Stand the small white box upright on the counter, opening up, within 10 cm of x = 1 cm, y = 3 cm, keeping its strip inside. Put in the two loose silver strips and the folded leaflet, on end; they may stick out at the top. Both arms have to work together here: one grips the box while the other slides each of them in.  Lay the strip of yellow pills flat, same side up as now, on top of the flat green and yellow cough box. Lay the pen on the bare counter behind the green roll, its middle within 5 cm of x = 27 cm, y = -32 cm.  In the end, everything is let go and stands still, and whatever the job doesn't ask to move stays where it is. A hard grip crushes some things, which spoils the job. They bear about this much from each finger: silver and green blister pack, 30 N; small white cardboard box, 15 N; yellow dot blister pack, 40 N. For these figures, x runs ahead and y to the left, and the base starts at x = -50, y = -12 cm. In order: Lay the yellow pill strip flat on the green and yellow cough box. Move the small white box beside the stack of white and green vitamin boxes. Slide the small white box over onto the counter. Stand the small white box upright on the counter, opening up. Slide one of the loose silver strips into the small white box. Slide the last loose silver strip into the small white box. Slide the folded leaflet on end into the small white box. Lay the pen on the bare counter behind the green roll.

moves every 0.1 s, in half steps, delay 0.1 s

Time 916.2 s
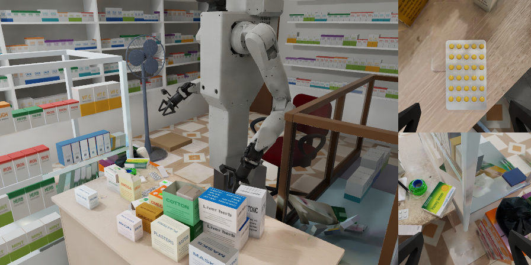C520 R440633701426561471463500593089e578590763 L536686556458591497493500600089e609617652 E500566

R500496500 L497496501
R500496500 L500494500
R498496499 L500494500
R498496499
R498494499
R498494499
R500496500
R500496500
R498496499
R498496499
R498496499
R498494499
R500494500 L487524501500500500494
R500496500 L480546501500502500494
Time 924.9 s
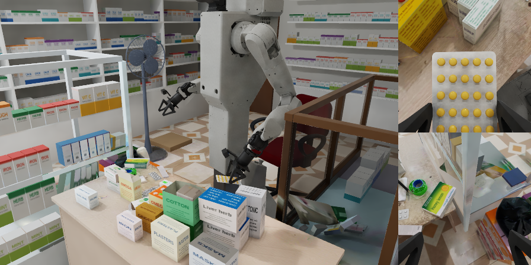C520 R440633700426561470463500593089e578590763 L531670561442581496493500600064e617612656 E500566

L438492506501498513500e482508490
L425488504500498514500e477512487
L412486508502498516500e472514484
L400484512502498518500e467516480
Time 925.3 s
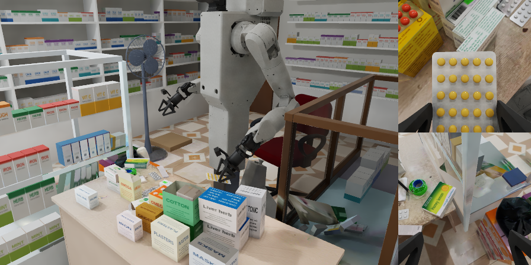C520 R440633700426561470463500593089e578590763 L519669563435576496492498600064e614614655 E500566

L390480513504498519500e464516478
L382476517505498521500e461518476
L376470520507496522500e457518474
L372466525507496522500e456518473
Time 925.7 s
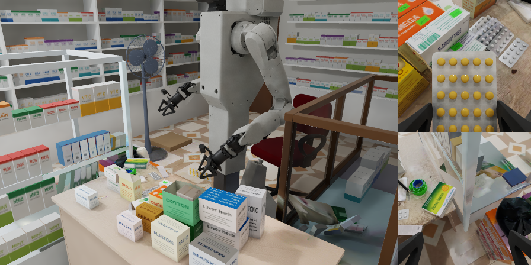C520 R440633700426561470463500593089e578590763 L494665568424565497490492599064e606618651 E500566

L369464532507498522500e454518471
L367462536510498521500e451518469
L365458542511498519500e448516467
L367456547510498517500e446516466
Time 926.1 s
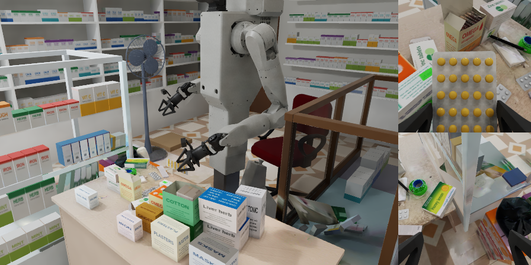C520 R440633700426561470463500593089e578590763 L471660576416554500490484598064e598621647 E500566

L368454556512500515500e444514465
L373454563513500513500e443512464
L377456567514500512500e441510462
L383456573513502509500e439508461
